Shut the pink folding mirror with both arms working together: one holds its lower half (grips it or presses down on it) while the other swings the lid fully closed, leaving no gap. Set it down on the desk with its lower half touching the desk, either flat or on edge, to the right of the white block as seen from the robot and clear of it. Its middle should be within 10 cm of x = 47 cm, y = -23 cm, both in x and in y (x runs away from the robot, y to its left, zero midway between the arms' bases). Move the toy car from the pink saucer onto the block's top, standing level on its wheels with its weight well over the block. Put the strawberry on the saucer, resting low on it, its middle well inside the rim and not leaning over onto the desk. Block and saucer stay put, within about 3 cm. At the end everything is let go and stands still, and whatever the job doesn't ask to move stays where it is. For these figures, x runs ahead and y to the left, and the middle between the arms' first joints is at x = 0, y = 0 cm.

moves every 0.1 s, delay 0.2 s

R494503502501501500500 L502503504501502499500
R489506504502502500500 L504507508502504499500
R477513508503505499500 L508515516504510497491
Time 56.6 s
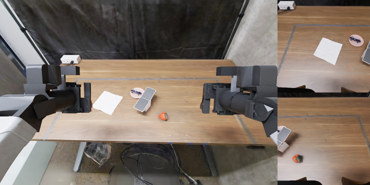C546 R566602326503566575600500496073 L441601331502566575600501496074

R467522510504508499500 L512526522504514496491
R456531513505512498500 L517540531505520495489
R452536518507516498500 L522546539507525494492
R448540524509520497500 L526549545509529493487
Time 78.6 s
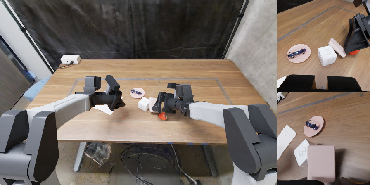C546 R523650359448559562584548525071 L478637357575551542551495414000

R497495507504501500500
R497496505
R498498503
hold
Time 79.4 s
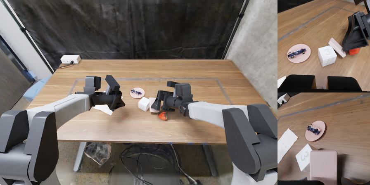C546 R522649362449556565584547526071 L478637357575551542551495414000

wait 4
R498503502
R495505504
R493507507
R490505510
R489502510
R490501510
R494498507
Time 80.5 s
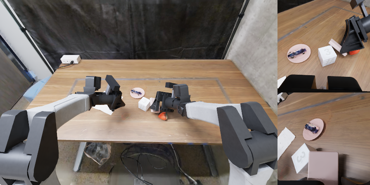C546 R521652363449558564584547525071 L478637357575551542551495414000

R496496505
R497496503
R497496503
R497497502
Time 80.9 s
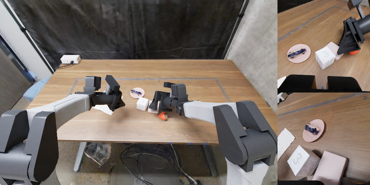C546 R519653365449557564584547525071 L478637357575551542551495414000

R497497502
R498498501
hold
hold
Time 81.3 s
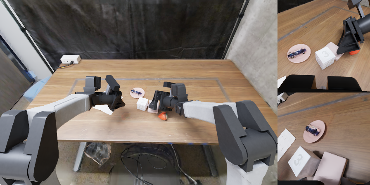C546 R519652365449557564584547525071 L478637357575551542551495414000

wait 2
R501495499
R503490497
R503489498500500498494
R504487498500500496494
R505488502501502489477
R505490504503503483485
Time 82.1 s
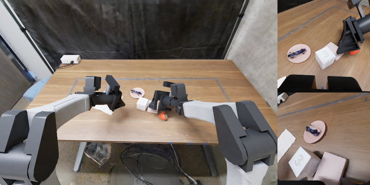C546 R519652365449557564585547525065 L478637357575551542551495414000

R505494505504504477474
R506499505504505473491
R509505503502507472484
R512511503502507472500
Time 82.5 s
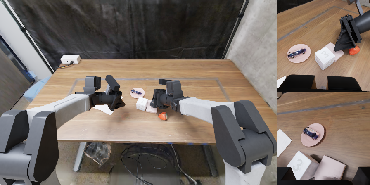C546 R517650368459561568591534525030 L478637357575551542551495414000

R515516500500507475491
R517521497497506479500
R517520494496505483500
R515515495496504487500
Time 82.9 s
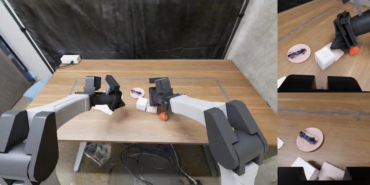C546 R516649371476564573597512521020 L478637357575551542551495414000

R512509495497502491500
R509506496497501494500
R507505495497500495500
R506506495497500496500
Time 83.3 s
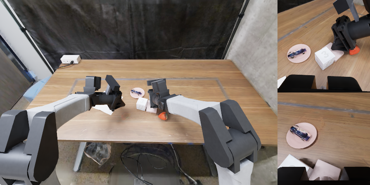C546 R518652371485566573598503517018 L478637357575551542551495414000

R505506494497499496500
R504506494497499497500
R503505495498499498500
R502504497
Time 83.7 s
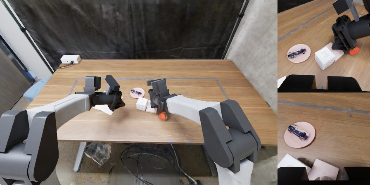C546 R519652371487567573599500517018 L478637357575551542551495414000

R501503498
R501502498
R501502498
R501502498
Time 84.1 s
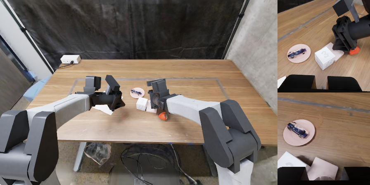C546 R520653370487568572598499518018 L478637357575551542551495414000

R501502499
R500502499
R500502499
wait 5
R500503501
R500508501
R500513501
R499516501
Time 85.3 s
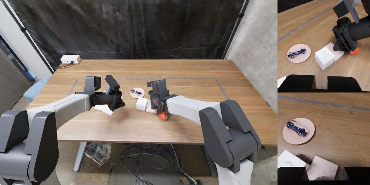C546 R520654369488569571598499518018 L478637357575551542551495414000

R500518500
R501520498
R502520495497500499500
R502520493495500499500
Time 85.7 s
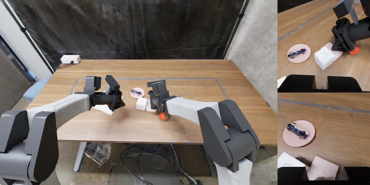C546 R519654371487566574598500518018 L478637357575551542551495414000

R508520494495500498500
R514520497494500498500
R520520500494500498500
R524520502494500498500
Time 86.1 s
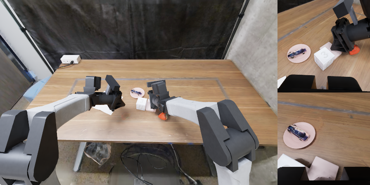C546 R519654372486564575598500518018 L478637357575551542551495414000

R530520504494501497500
R533520505493501497500
R533520504493500497500
R532520503493500497500
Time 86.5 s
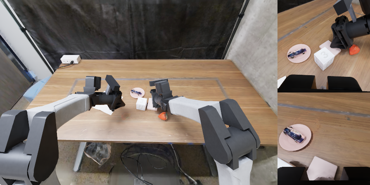C546 R523654375485563576598501518018 L478637357575551542551495414000

R530521501492500497500
R527521500492500497500
R523520498492499497500
R521521495492499497500
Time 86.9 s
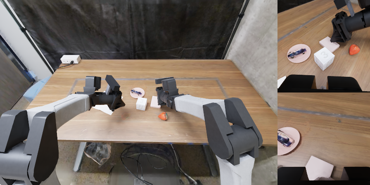C546 R530654379486563577598501518018 L478637357575551542551495414000

R516514493492500496500
R514507492492500496500
R511497490492501496500
R510487490492501497500
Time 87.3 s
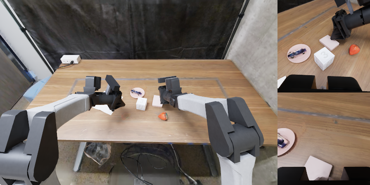C546 R533654380485563576598501519018 L478637357575551542551495414000

R507484488494508498520
R504481486495516498520
R499479483497522499531
R494476482499525500519
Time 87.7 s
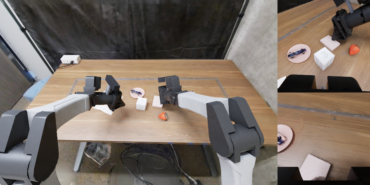C546 R535654378489567573599500516034 L478637357575551542551495414000

R493475484501522500521
R496474489502520501508
R502474494503516501510
R505473498504513501500
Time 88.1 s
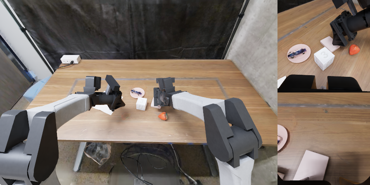C546 R532654373504571571600497497067 L478637357575551542551495414000

R505473501504509501500
R503473503504506501500
R501473504504504501500
R500473504505503501500
